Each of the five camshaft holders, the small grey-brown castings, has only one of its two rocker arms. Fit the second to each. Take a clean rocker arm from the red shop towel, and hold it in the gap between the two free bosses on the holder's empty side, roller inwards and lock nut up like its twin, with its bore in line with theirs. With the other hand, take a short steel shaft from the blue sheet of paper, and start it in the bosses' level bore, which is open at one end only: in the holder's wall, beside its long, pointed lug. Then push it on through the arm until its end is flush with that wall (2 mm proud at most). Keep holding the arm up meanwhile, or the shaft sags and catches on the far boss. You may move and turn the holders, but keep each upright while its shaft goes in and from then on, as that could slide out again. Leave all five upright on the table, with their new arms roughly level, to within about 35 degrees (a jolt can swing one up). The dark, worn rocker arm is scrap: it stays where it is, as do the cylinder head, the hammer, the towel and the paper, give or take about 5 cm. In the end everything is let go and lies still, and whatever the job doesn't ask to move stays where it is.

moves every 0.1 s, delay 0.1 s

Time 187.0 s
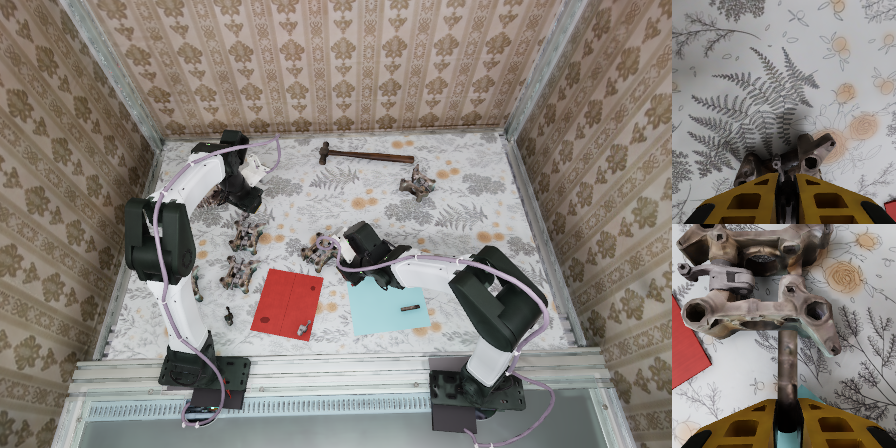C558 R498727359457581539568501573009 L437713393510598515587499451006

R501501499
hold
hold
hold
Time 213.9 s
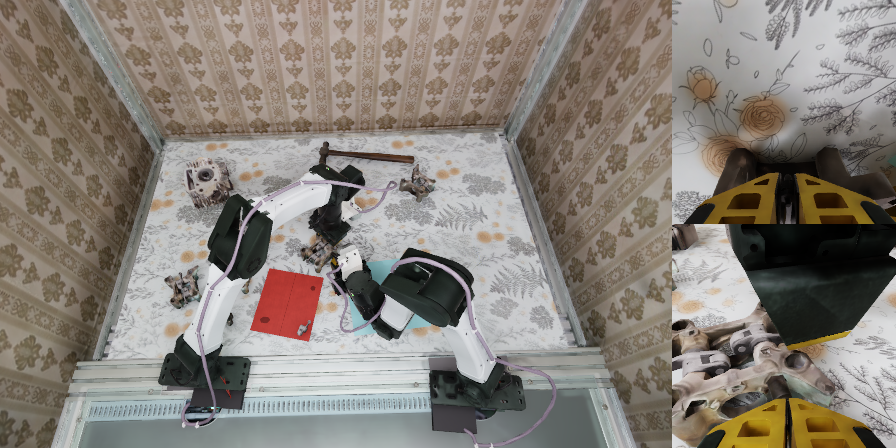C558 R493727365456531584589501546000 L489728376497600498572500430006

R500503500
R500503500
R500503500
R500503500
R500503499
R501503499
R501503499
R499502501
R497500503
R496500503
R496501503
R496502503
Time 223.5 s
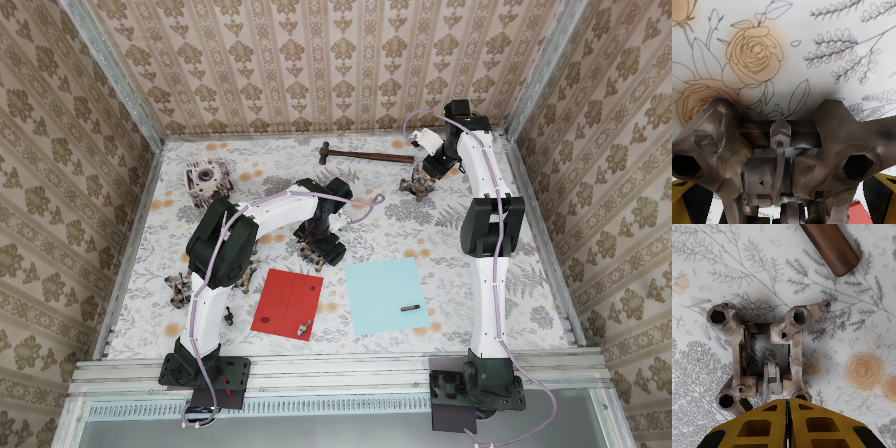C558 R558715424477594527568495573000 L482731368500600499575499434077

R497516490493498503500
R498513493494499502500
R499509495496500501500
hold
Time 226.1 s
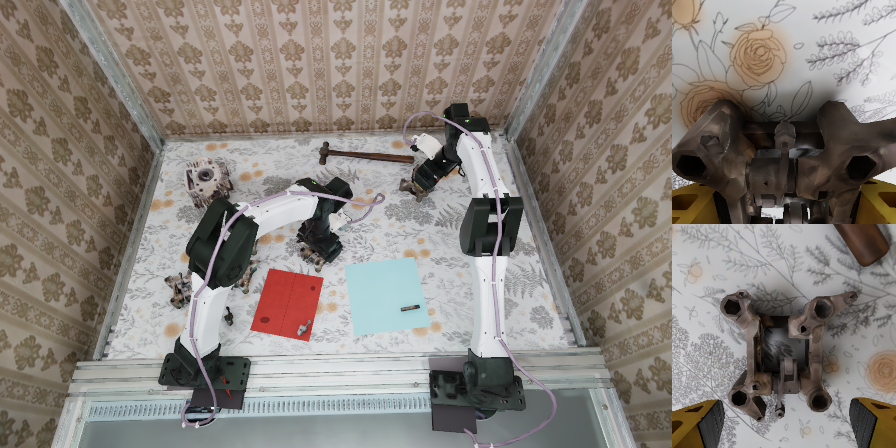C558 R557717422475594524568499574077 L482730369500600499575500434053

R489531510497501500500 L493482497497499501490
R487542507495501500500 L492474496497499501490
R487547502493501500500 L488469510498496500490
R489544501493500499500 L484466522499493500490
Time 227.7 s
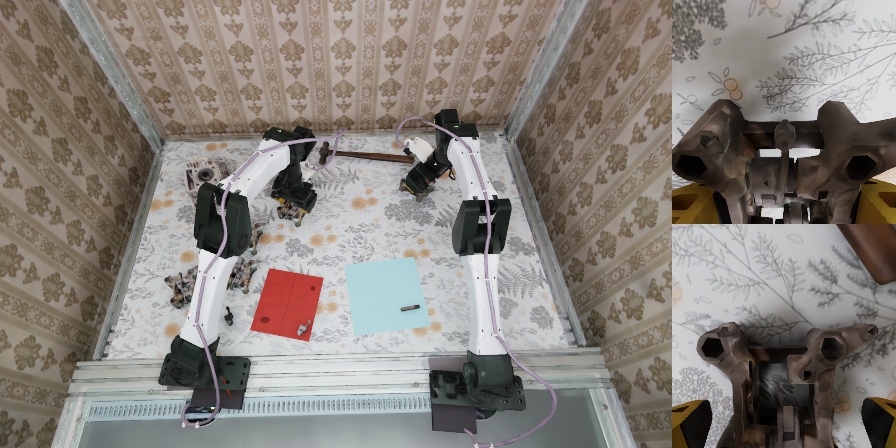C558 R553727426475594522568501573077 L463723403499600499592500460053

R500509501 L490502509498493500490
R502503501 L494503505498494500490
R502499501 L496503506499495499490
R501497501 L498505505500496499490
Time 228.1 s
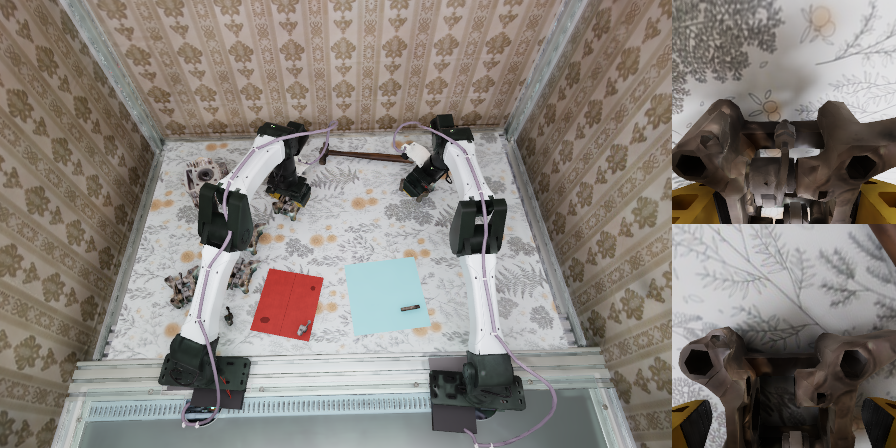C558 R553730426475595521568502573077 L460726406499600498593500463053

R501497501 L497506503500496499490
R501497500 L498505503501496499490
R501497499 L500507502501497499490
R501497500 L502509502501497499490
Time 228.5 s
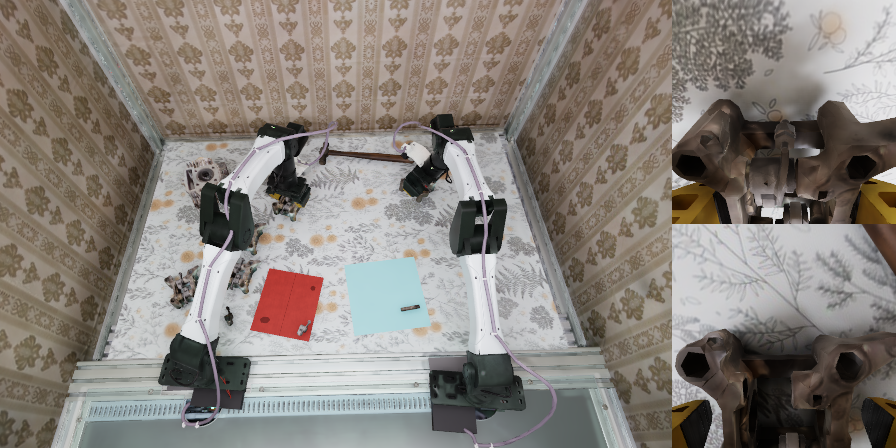C558 R553730426476595521568501573077 L460728406499600497593500464053

R501497500 L503505502502498498490
R501497500 L505505503502498498490
R501498499 L506505503502498498490
L506501503503498498490
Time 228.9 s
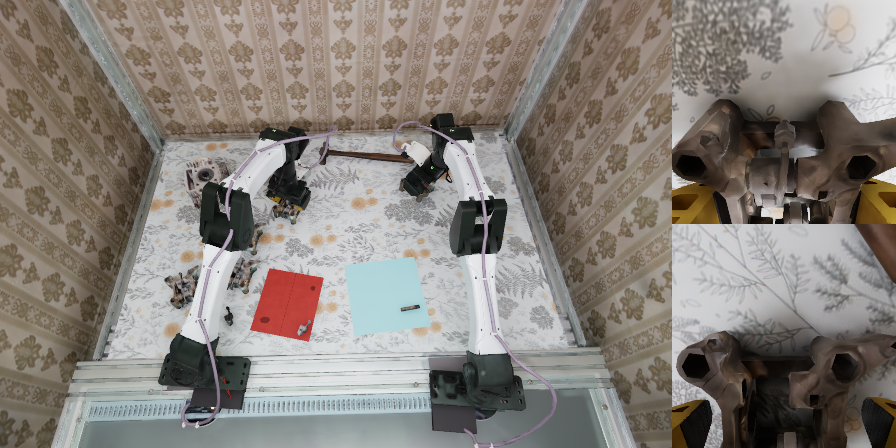C558 R553730427475594522568501573077 L459730406499600496593500464053

R501500498 L505501503503498498490
R500500498 L504501503502498498490
L504501502502498499490
R500500498 L504501502502498499490
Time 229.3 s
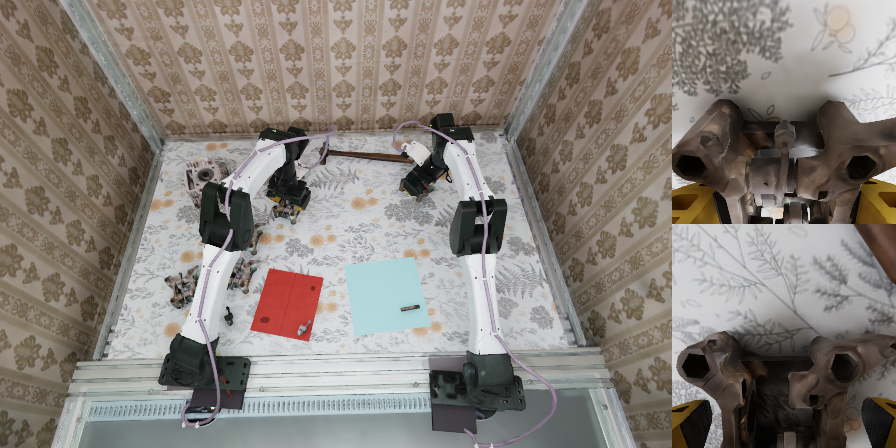C558 R553730427475594522568501573077 L459730406499600497593500464053

R501500498 L504501503502498498490
L504501502502498498490
L503501502
L503501503
L503501503
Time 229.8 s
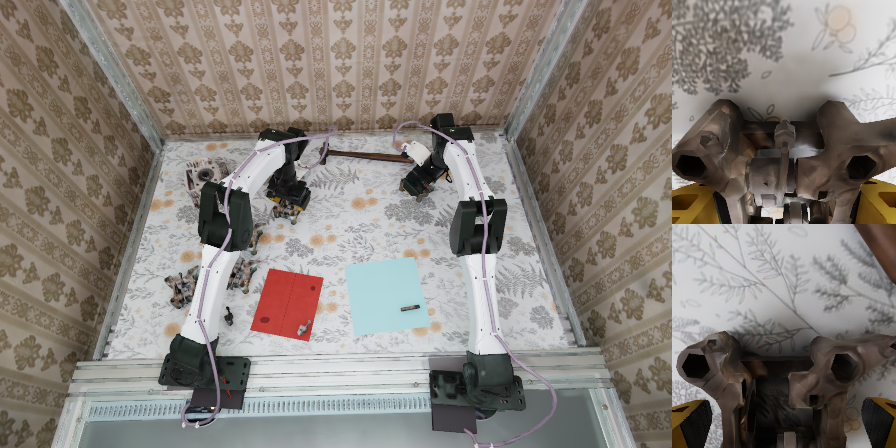C558 R553730427475594522568501573077 L459730406499600497594500465053

L502501503
L502501503
L502500503
L502500503
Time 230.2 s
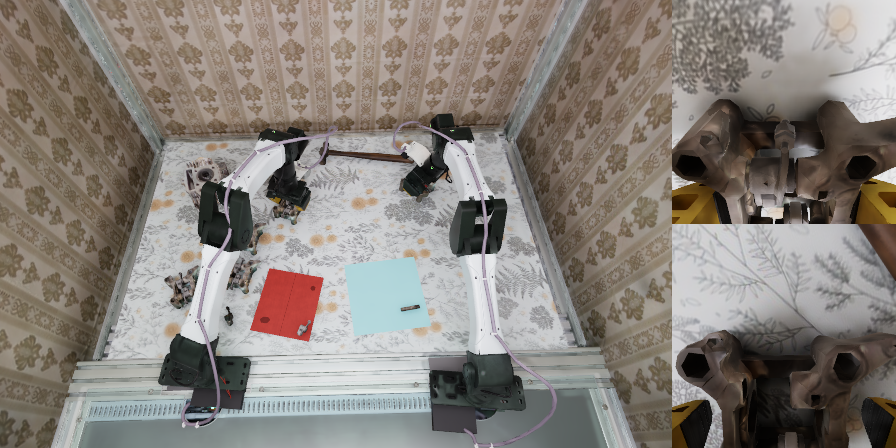C558 R553730427476595522568501573077 L459730406499600497594500466053

R499498500 L502501503
R499498500 L502500503
R500497501 L502500503
R500496501 L502500503
R500496502 L502500503
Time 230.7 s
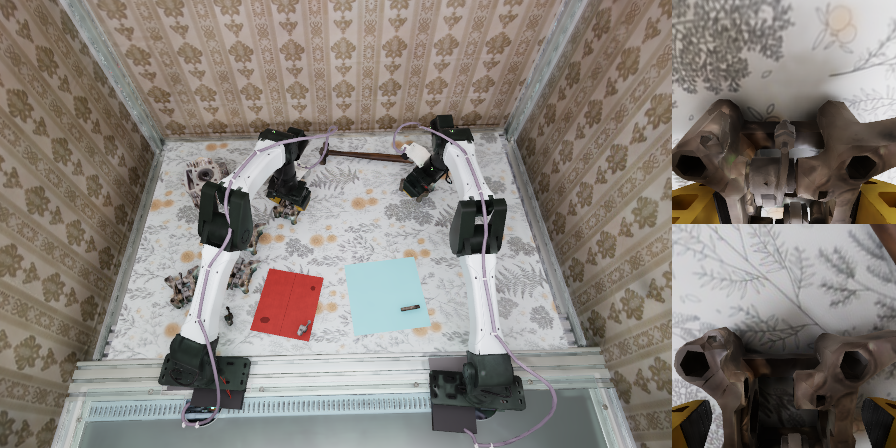C558 R553731426476595521568502573077 L459730406499600497594500466053

R499496502 L502501503
R500496502501500500460 L502500503
R500496502501500500460 L502500503
R501496503502500499460 L502500503
R500498501501499499460 L502500503
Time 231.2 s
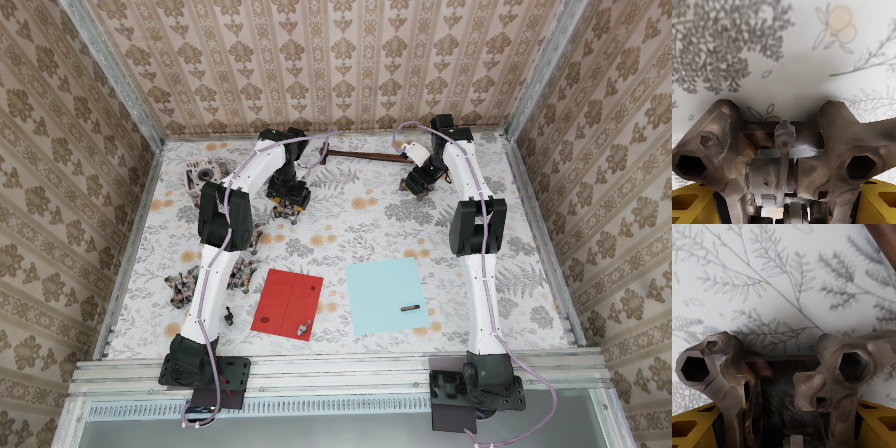C558 R552730426476595521569502572054 L459730406499600497594500466053

R500498501501499500460 L502500503
R500498500500499500460 L502500503
R499496501501499501490 L502500503
R499494502 L502500503
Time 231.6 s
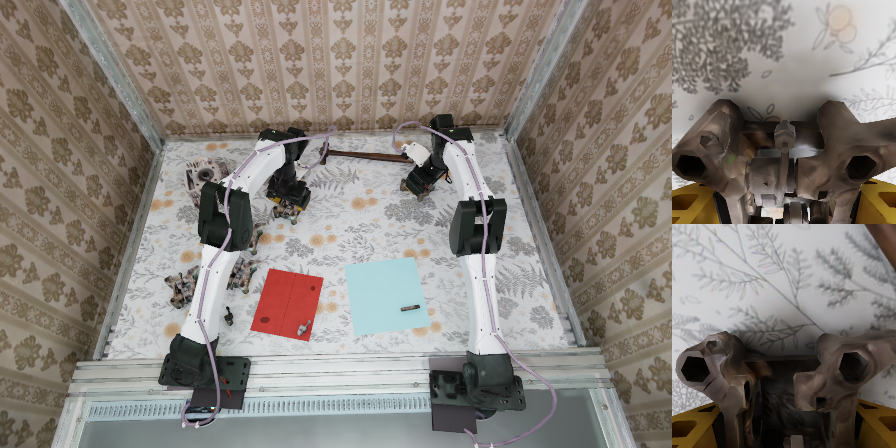C558 R553730426476595521569501572054 L459730406499600497594500466053

R498491504503499500490 L502500503
R496485506505499500490 L502500503
R494473509509502500490 L502500503
R493461510512506500490 L502500503
R475455499514520502490 L502500503
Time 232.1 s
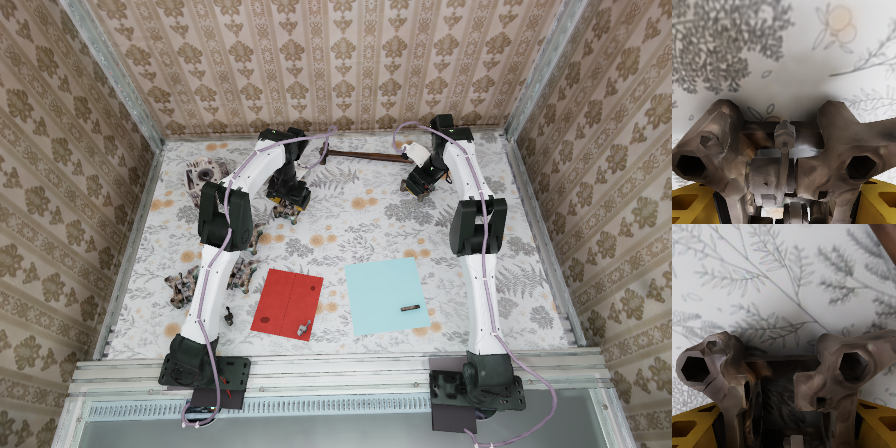C558 R553730425477595520570501572054 L459730406499600497594500466053

R456451490516533504490 L502500503
R437457478515543506490 L502500503
R428464478515548507490 L502500503
R430475476513553508490 L502500503
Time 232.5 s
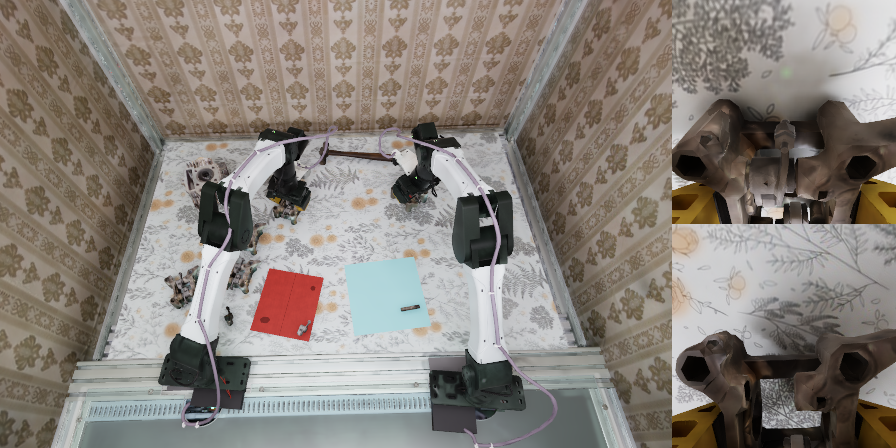C558 R537723410486595527587498549054 L459730406499600497594500466053

R439484471510556508490 L502500503
R447487467508558507490 L502500503
R449487465508559506490 L501500503
R451484463508558505490 L502500502
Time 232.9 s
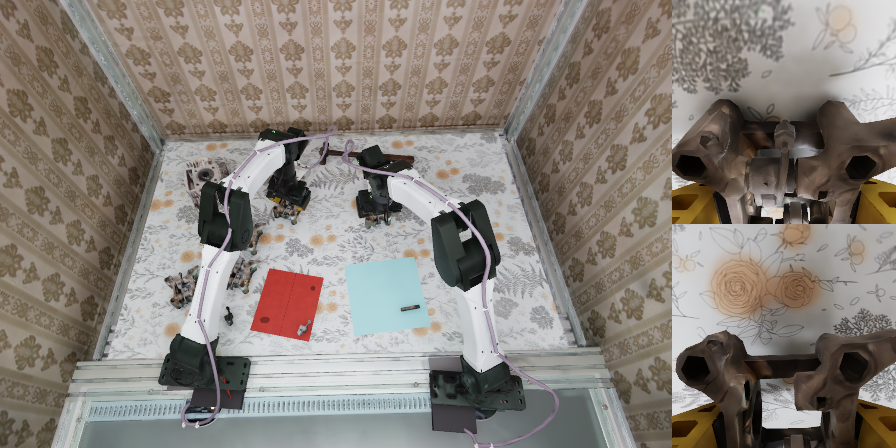C558 R515723395497595531600501507054 L459730406499600497594500466053

R454485458506556504490 L502500503
R460486459505553502490 L502500503
R464491464504550500490 L502500503
R472504466502545497490 L502500503
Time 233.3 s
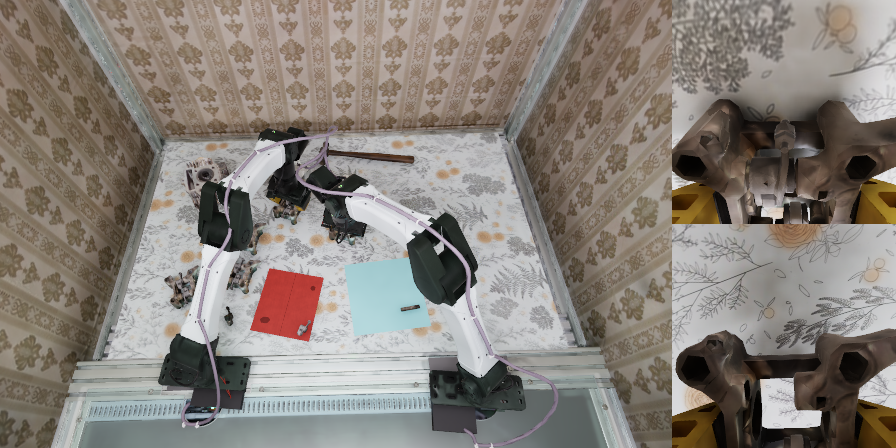C558 R495716380504594534593509464054 L459730406499600497594500466053

R480512465499542495490 L502500503
R487518468498535493490 L501500503
R491519473498530492490 L501500503
R499524483499521490490 L502500503
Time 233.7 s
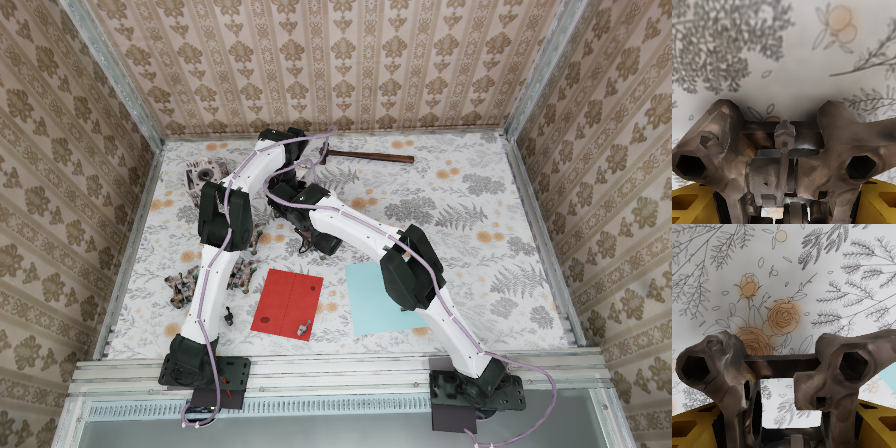C558 R483720370512595528577509437054 L459730406499600497594500466053

R507528490499514489490 L502500503
R513528496498509489490 L502500503
R515525500499506490490 L501500503
R512519503500505492490 L501500503
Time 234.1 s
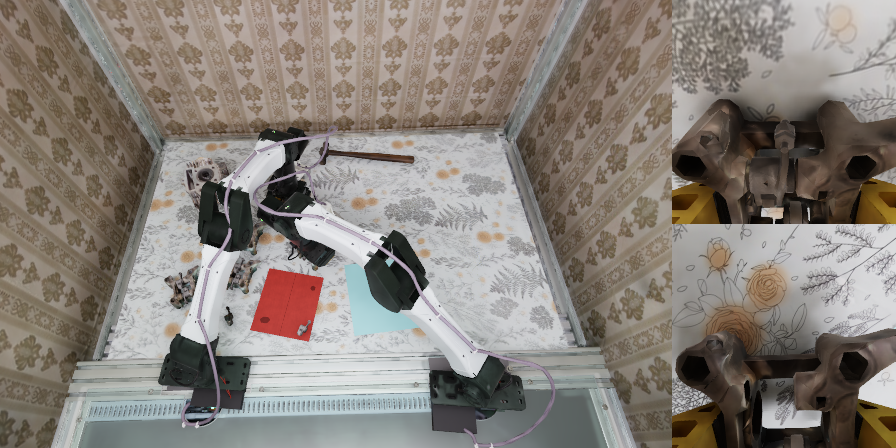C558 R482727368518596523571503430054 L459730406499600497594500466053

R511516505500505494490 L502500502
R510513504501504494490 L502500502
R510511503501503494490 L501500503
R510508502501503494490 L501500503
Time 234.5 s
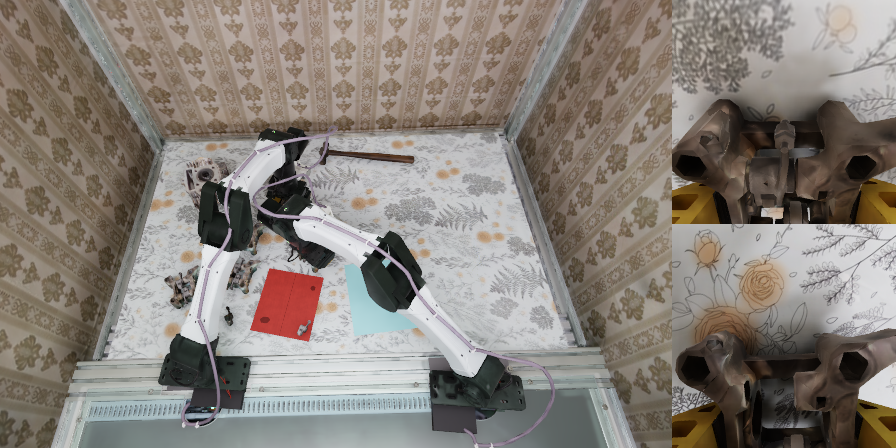C558 R482729368519596523571503429054 L459730406499600497594500466053

R510508502501503494490 L502500502
R510508502501503494490 L502500503
R510508502501503494490 L501500503
R510507502501503494490 L501500503
R510504502500502495490 L502500502
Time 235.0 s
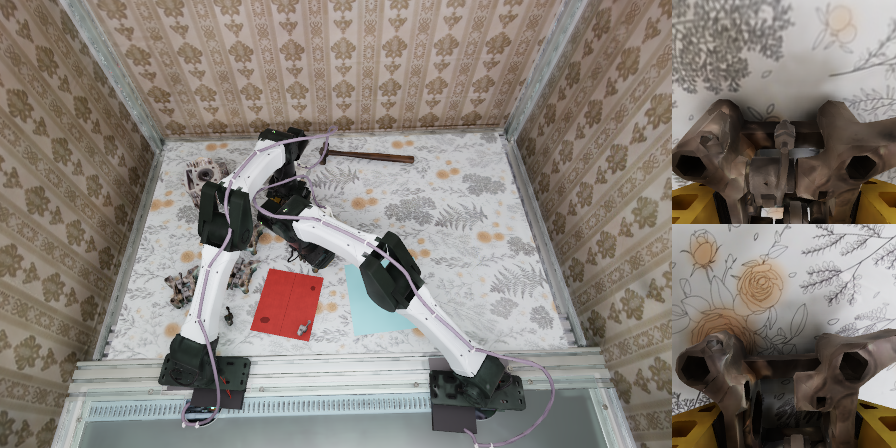C558 R482730368521595523569502428054 L460730406499600497594500466053

R508501501500501496490 L502500503
R507501500500501497490 L502500503
R507501500 L501500503
R505501500 L501500503
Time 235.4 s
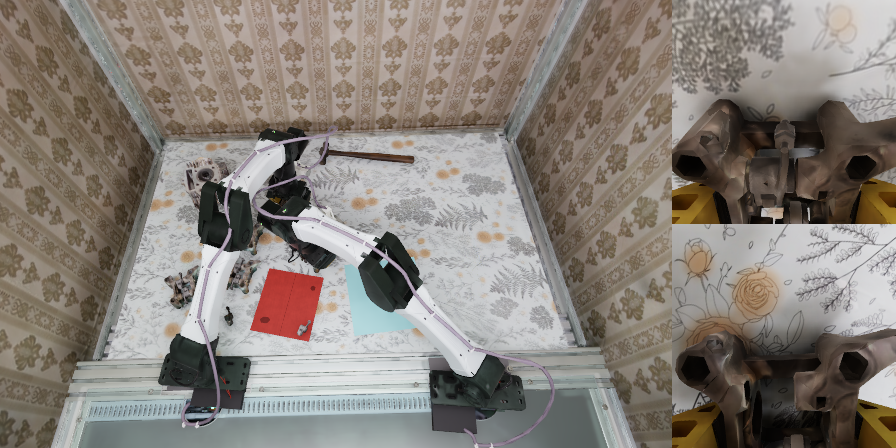C558 R483730368523594523569501427054 L460730406499600497594500466053

R503502500 L501500503
R501502499 L501500503
R501502499 L502500502
R501502499 L502500503
R501502499 L501500503
R501502499 L502500502
R501502499 L502500503
R501502499 L501500503
R501502499 L501500503
R501502499 L502500503
R501502499 L502500503
R501502499499499500521 L502500503501500500521
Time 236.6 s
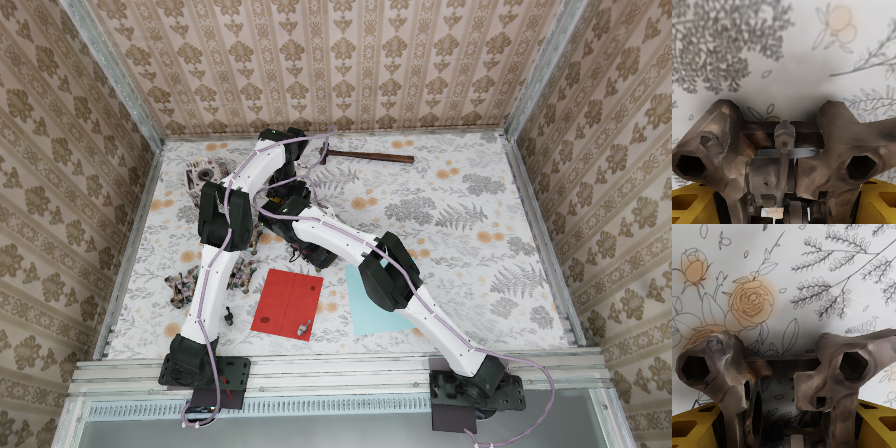C558 R484730369524594524569501427054 L460730406499600497594500466053

R501502499499499500521 L502500503501500500521
R500501499499499500519 L501500502501500500519
R493496500 L496501495497501501500
R492495500 L495501494497502502500
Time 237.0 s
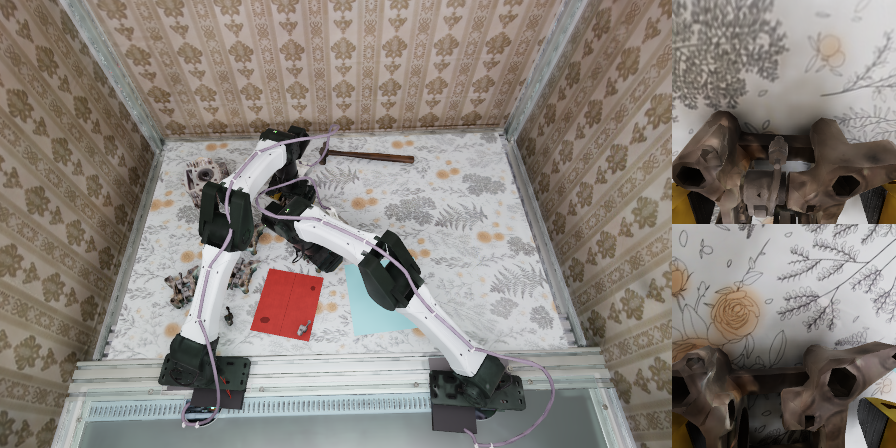C558 R486732368527594522568498427073 L461730408501600501595500467073

R492495500 L495501495497502502500
R492495500 L495501495497502502500
R493494500 L495501495497502501500
R494494499 L495501495497502501500
R495491497501500502500 L496499494497501501500
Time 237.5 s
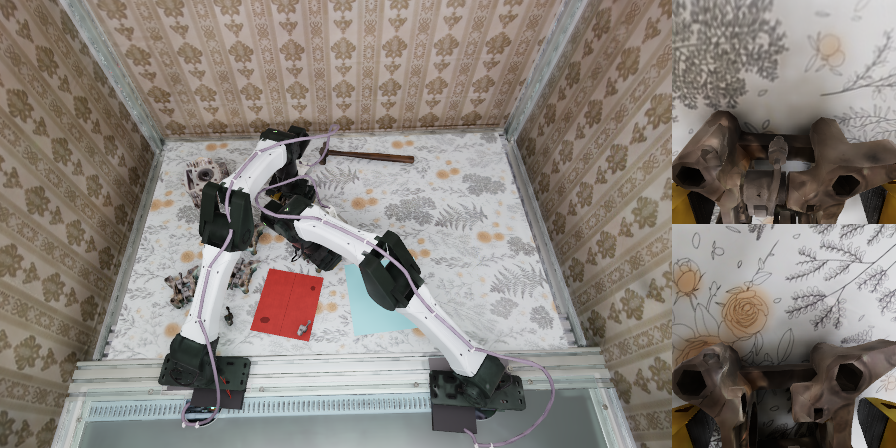C558 R485730369525594524568501427073 L461730408500600501594500467073

R496488495 L497498493497501502500
R493481493502499503500 L497492493496500502500
R490472492504499505500 L496488492496500502500
R490453492508491509500 L497479495498500501500
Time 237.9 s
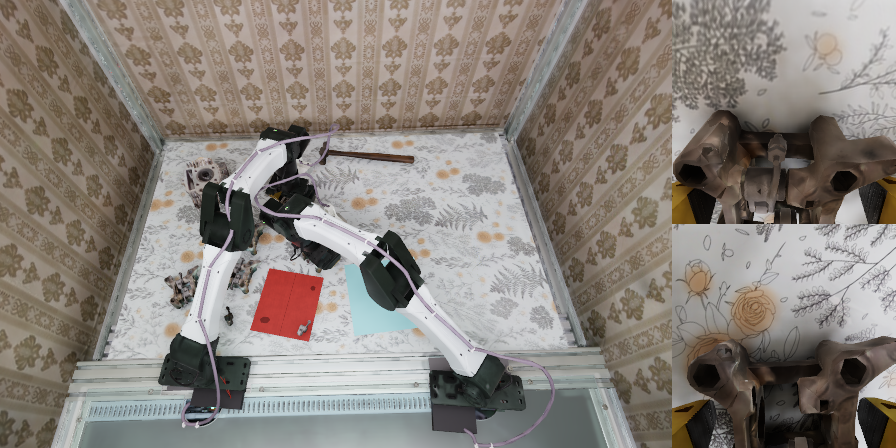C558 R484729369524594524568502427073 L461728408500600501594500465073

R491435492512484513500 L497474496499500500500
R509441487514462513500 L492468485503500499500
R520455487515443512500 L486468468505500498500
R532476481514430508500 L475476439501501500500
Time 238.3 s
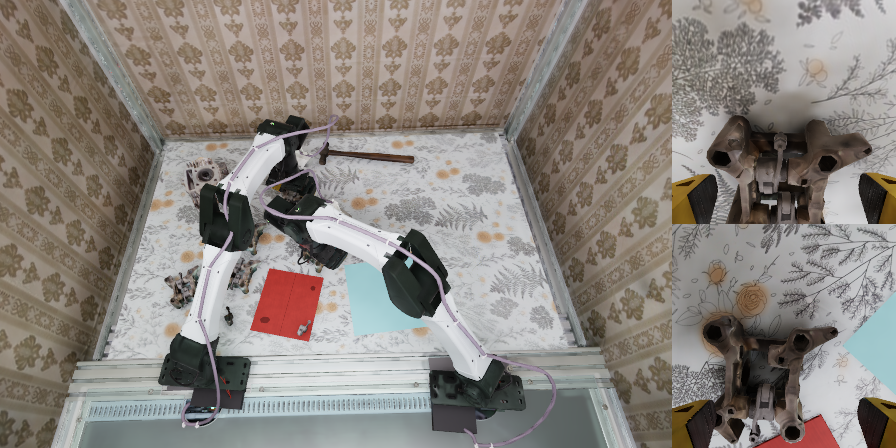C558 R493715360512594532585507449073 L460725405501600501593500464073

R527485485514425508500 L473470435506502498500
R528490488514422509500 L477474431507502497500
R528489485514420509500 L480486426505502498500
R529487481514418510500 L489495422502501499500
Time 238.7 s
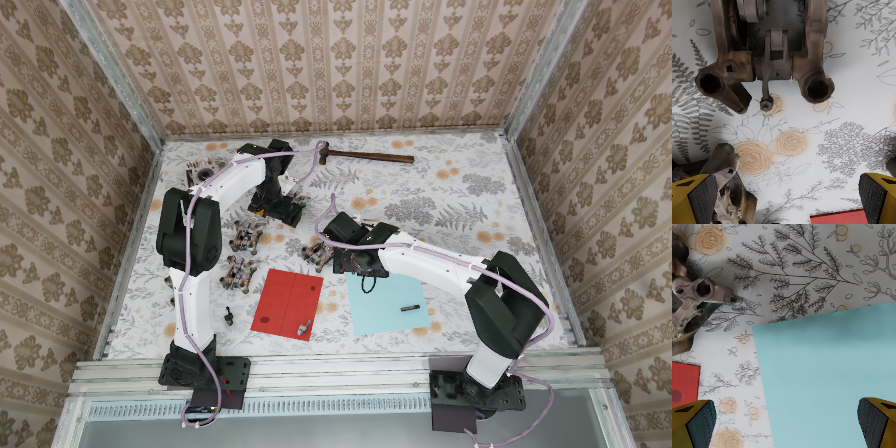C558 R513715350487594532599509514073 L452720381501600502592500462073

R529487477515416510500 L497499418501501500500
R532489472515415510500 L509499417501500500500
R537491466515412509500 L516498416500498500500
R543493461514411508500 L524499420500496500500
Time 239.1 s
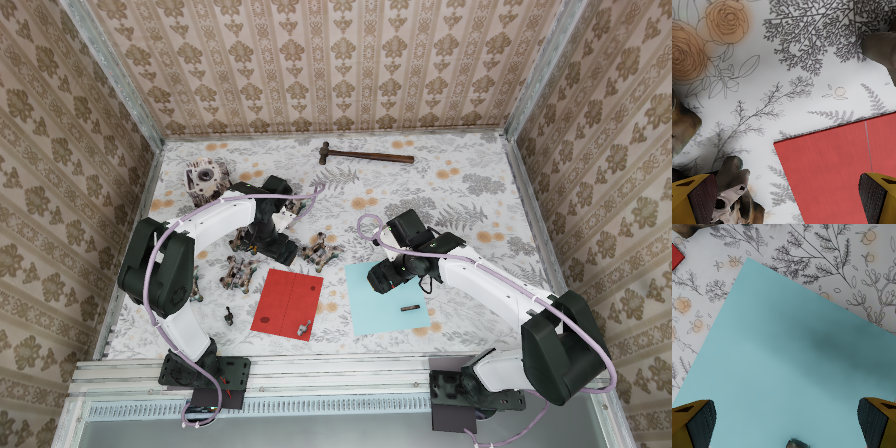C558 R527713346464591522569510572073 L455721355501600501589499454073

R550494455513409507500 L528502421499495500500
R550506457512415507500 L531503429498494501500
R549516461511420507500 L532503436498493501500
R534527471508438508500 L526502449499492502500
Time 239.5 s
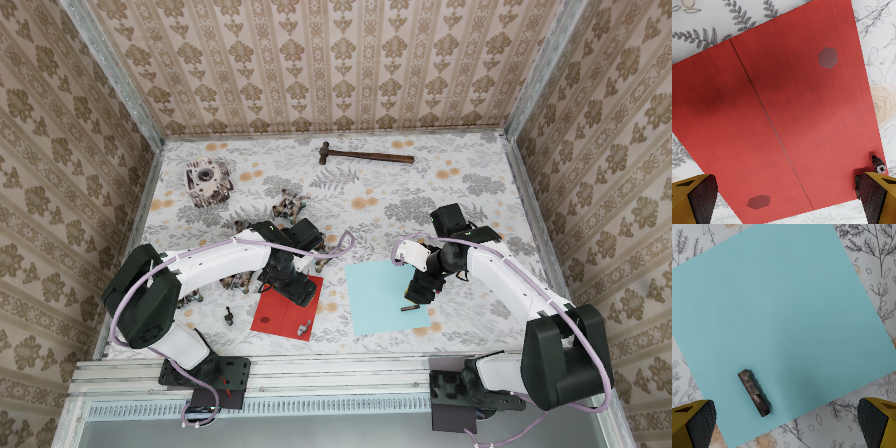C558 R541714340458591504518504598073 L469722333502600501585499447073

R519536480506455509500 L519503456498491502500
R504531484504471510500 L508503469498491503500
R493523485502483509500 L502503479498492503500
R490510496504491509500 L497501488499493503500
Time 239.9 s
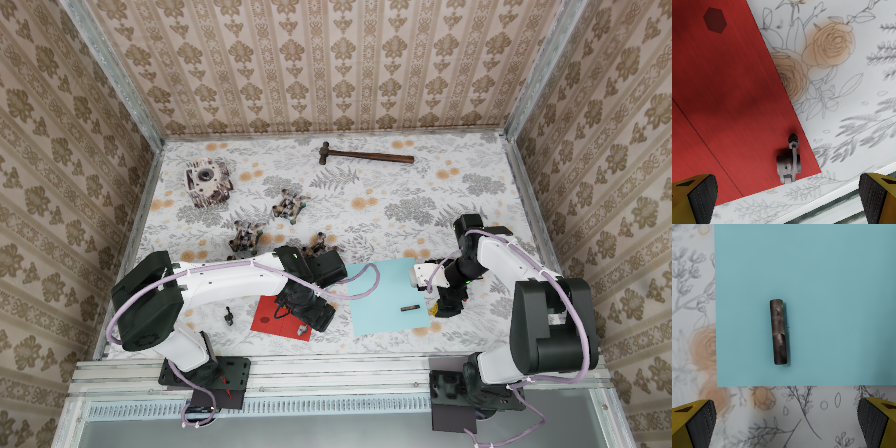C558 R548724333458590488484505599073 L477723322502600501585499447073

R489505501504495508500 L494499493499494502500
R490503501503498508500 L493499495499494502500
R490502500501499507500 L492498496499495502500
R490502499501500507500 L492498496499495502500
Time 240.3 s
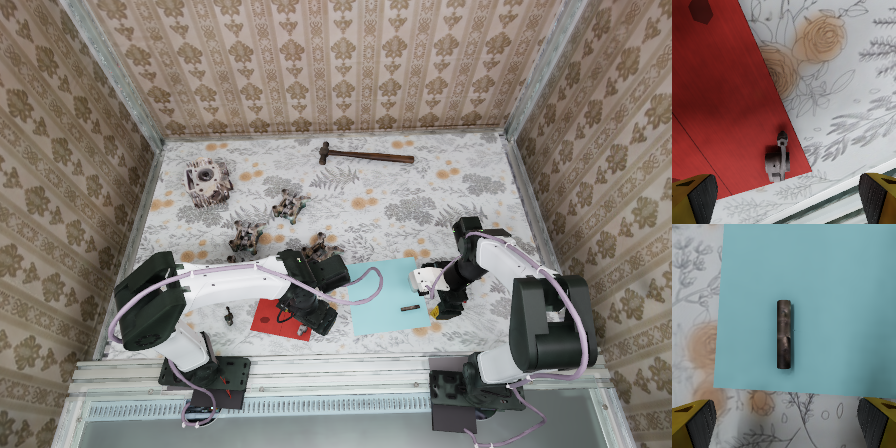C558 R548725334457590489480502598073 L478723321502600501586499449073

R491502498500500507500 L492498496499495503500
R492502498500500506500 L492498496499496503500
R494500500500500504500 L492499496499498503500
R496500501 L492499496
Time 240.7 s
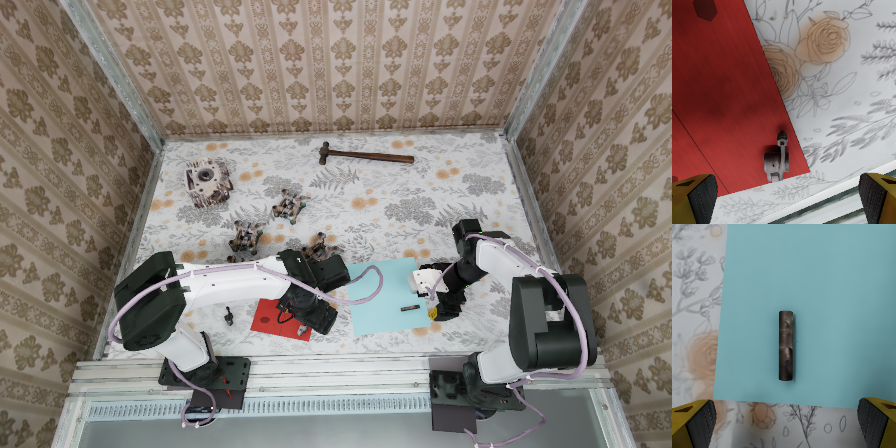C558 R546725333453587489480502598073 L477723321502600500588499452073

L493499496
L495499497
L497499498
L498499499
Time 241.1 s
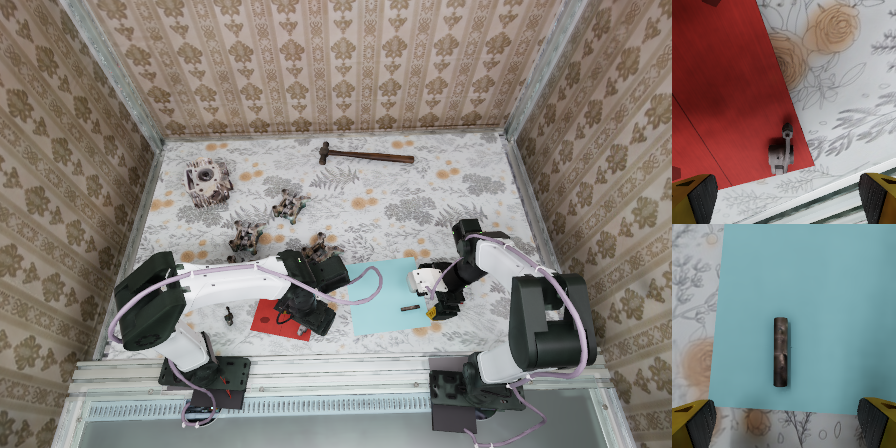C558 R545725334451587489480501598073 L476723320499600499588500452073

hold
hold
hold
hold
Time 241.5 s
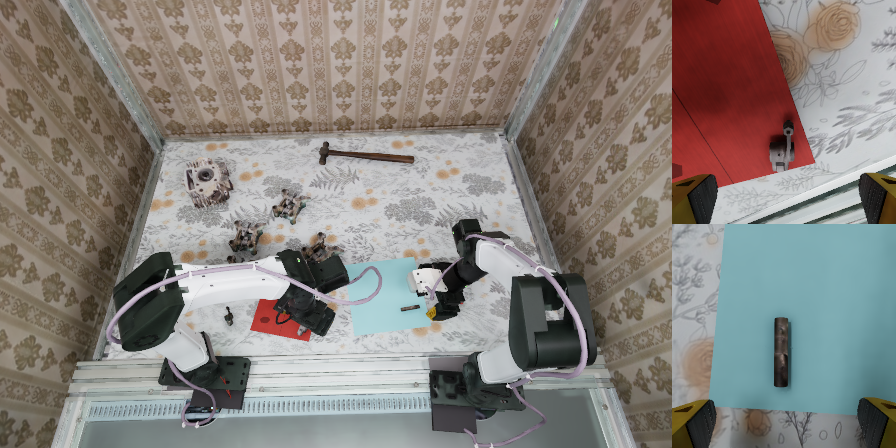C558 R545725334451587489480501598073 L476723320500600500588500452073

hold
hold
R497505498500501500460 L501506502500499500464
R494509496500501500460 L503512505500499500464
R490515497500502500471 L504519507500498499481
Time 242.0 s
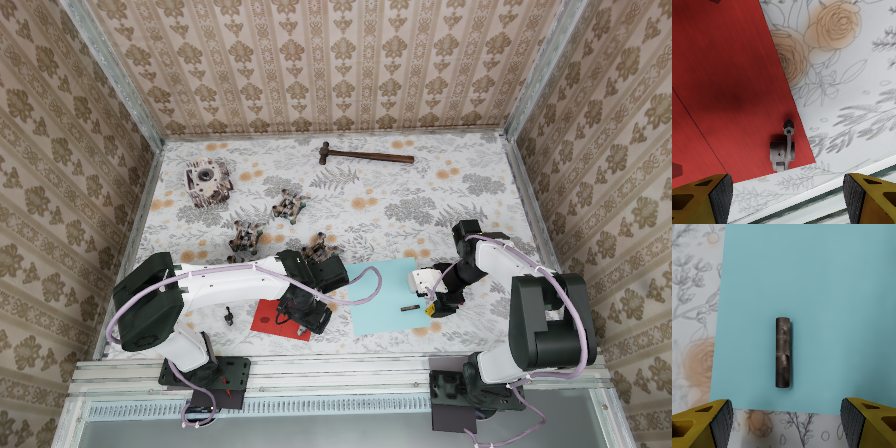C558 R545727332451587489480502598035 L475723320499600499588500452038

R488518500501502500492 L508525509
R490517504502503500500 L508528509
R494515506502503500500 L508526509
R496511508503502500500 L508521508
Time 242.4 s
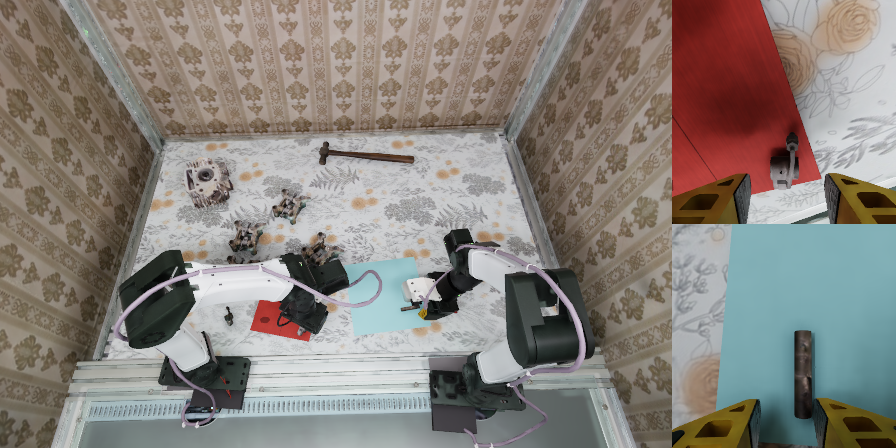C558 R543733330452587487480503598027 L475729321498600499588501453038

R497509508503502500500 L508517508
R497505506 L507514507
R497502505 L505511506
R497500505 L504510506
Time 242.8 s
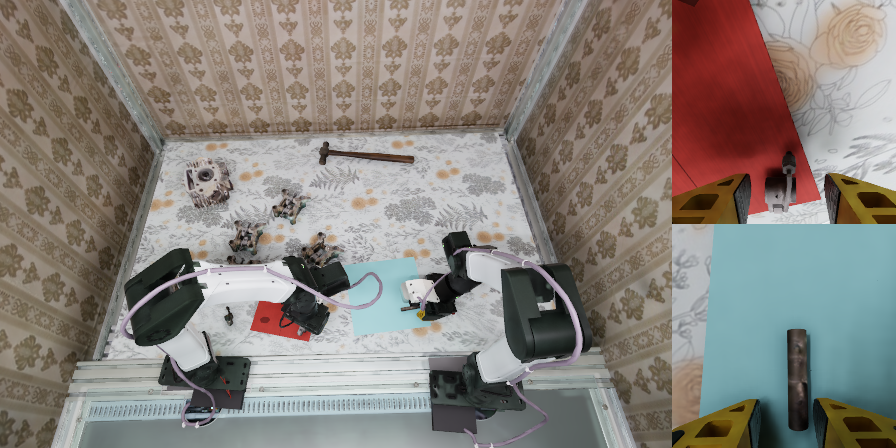C558 R543735331452587489481502598027 L476731321500600500588500453038

R498500505 L504509506
R498500504 L503509505
R498500504 L503509505
R498500504 L502507504
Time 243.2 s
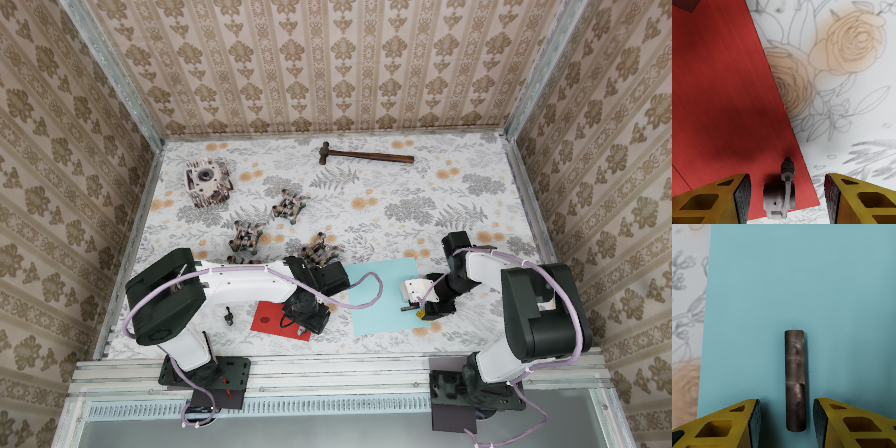C558 R542735331452587489482502598027 L477732322500600500589500454038

R499500503 L502504503
R499500502 L501501502
L501501500
hold
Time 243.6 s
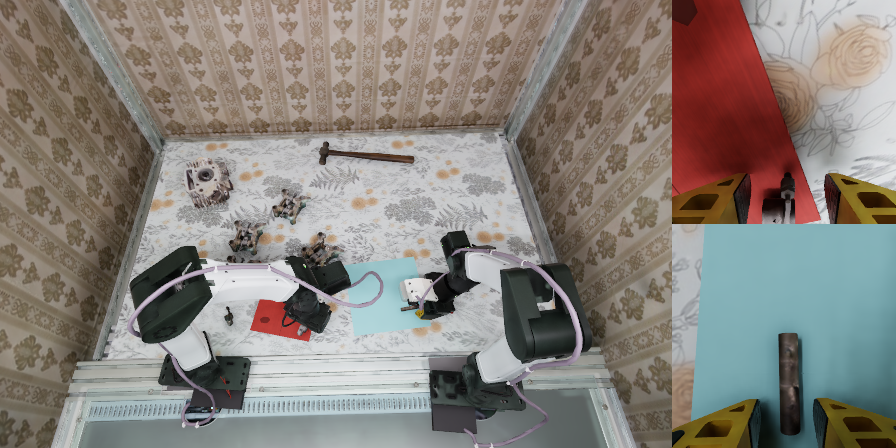C558 R542735332452587490482501598027 L477733323501600500589499454038

hold
hold
hold
R501500500500499500473 L499500500500500501462
R501500500500499500473 L499500499500500501462
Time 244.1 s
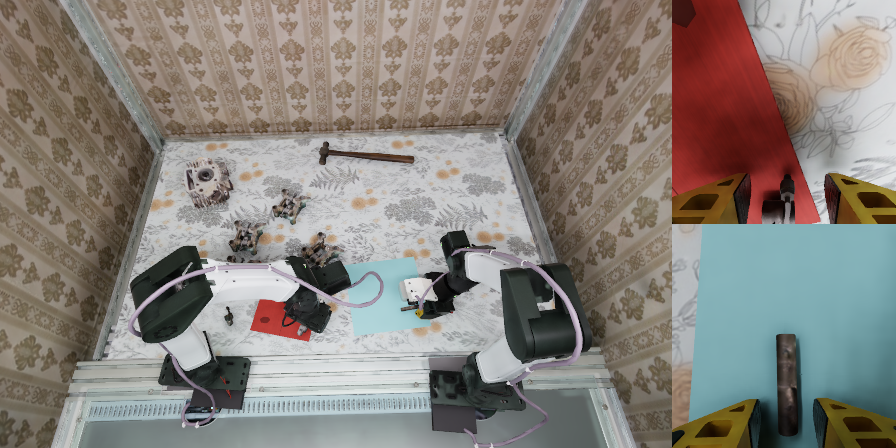C558 R542735332451587491482500598011 L477734323501600500589499454016

R501500499500499500490 L499500499500500501484
R501500499499499500492 L500499499500500501495
R501500499499499500492 L500499499500500500495
R501500499499500500492 L499499500499499500495
L499497500
L498496499499500501495
R501498499 L497490499
R501497498 L497484499500501502495
R500492498498500499492 L491474513501502501495
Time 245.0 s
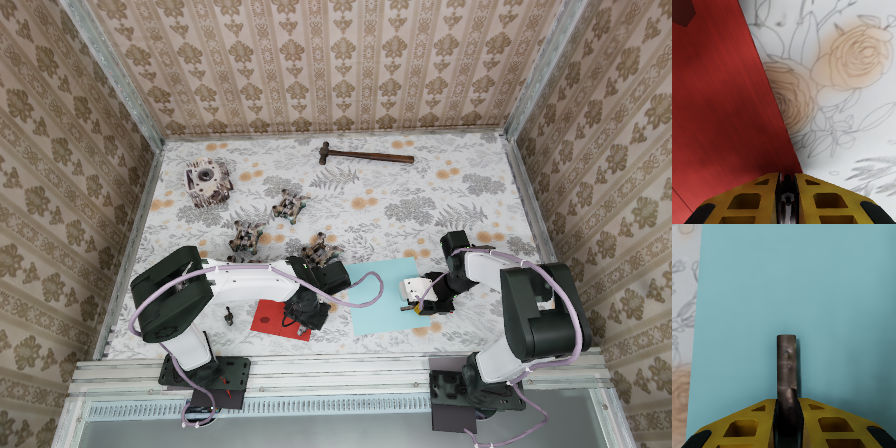C558 R542735332451587491482500598009 L477733322499600499589500454006

R500487499498502499492 L487464528503504499495
R495478504499513501492 L479462552505504495495
R490471510500524502492 L472463567507505494495
R479469515502544506492 L466468574509507495495
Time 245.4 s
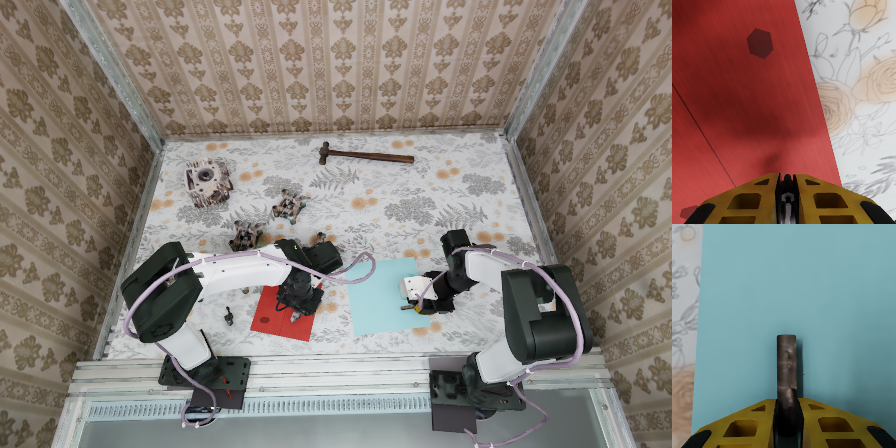C558 R541731334451587495489500599009 L470726335501600501590499456006

R470473515502558510492 L466470575509509495495
R468481514502563512492 L466470575510510496495
R470482523504565513492 L467471576510509496495
R473481528506560512492 L473477576508508497495
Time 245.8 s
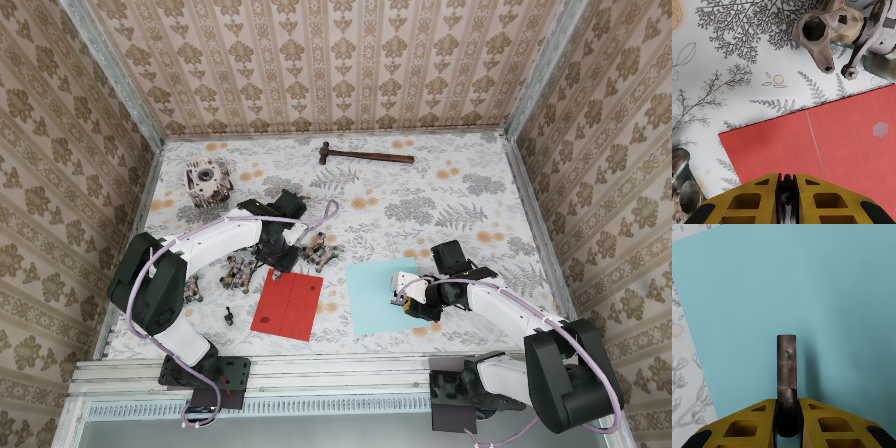C558 R533727331450585516532501595009 L458718360506599510590499455006

R477480529508554512492 L478480576506507498495
R483480528508542511492 L504485568504506498495
R489481526509531509492 L527488560503505497495
R493482523509521508492 L540492544501504498495
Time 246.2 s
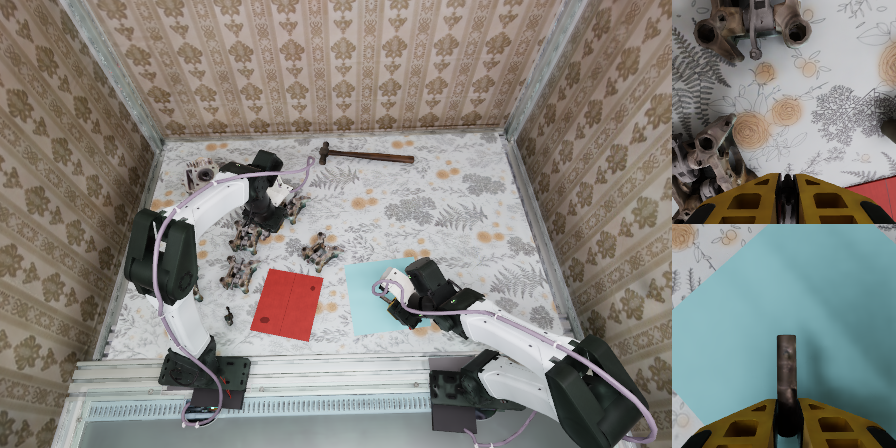C558 R527726333458584534564501577009 L454715385507599515589501454006

R495483520509514507492 L541493533500503498495
R496484519509510507492 L531493520
R495484517509507507492 L520493514500500498495
R494485516509506506492 L510494506
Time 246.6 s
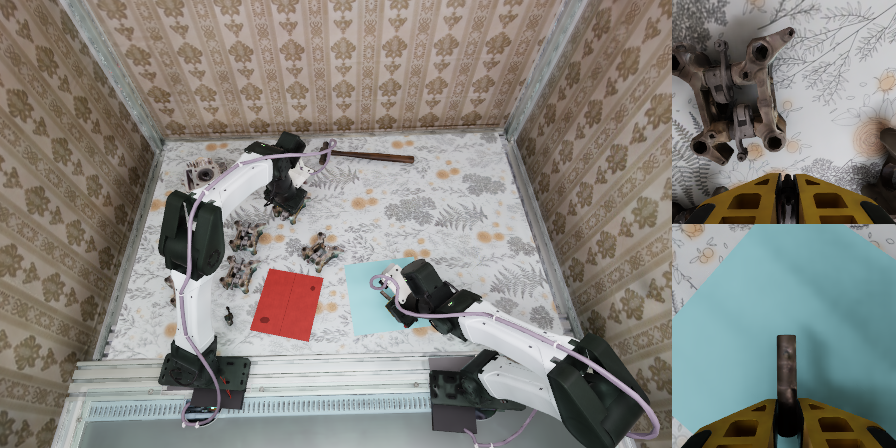C558 R527726334459584537570502572009 L464715395508598516586501449006

R494485516509505506492 L506494503
R494485514508504506492 L506494501
R494488511507502505492 L506494502
R496492507505501503492 L506494503500498498495
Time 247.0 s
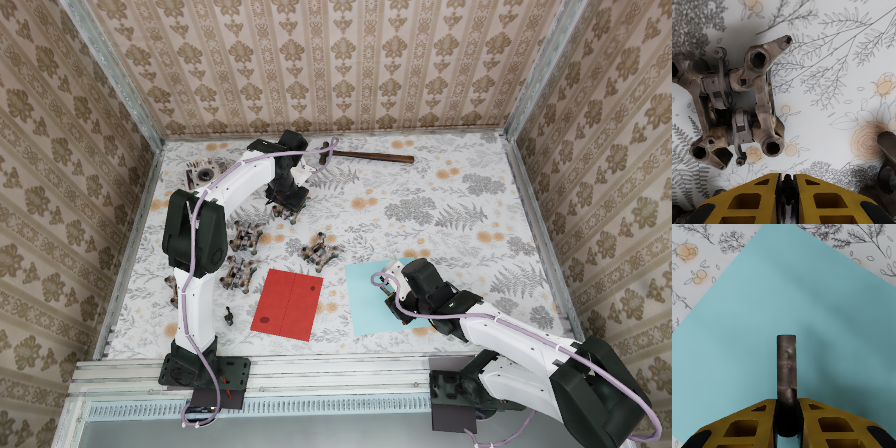C558 R526723336458580543572501569009 L464715395507599515586501449006

R497496504 L506494503501498498495
R498499501 L506495502
L504498500
L503498501
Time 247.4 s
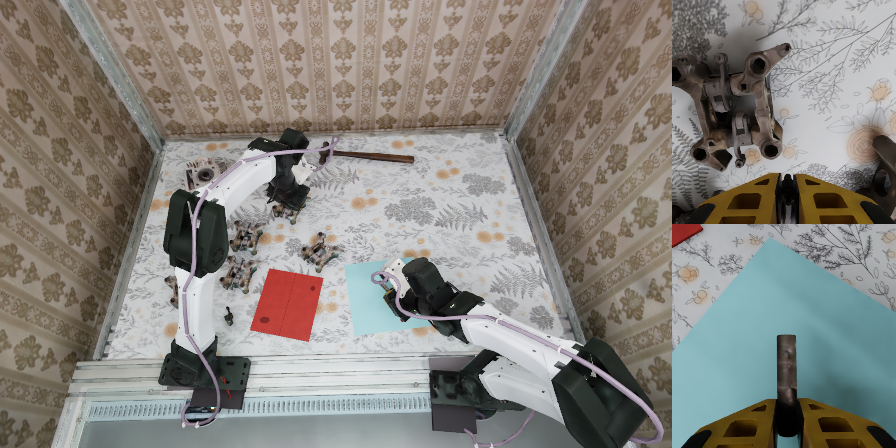C558 R526722338457578545573500569009 L466714395508598515587500451006

L501498501
L500498501
hold
hold
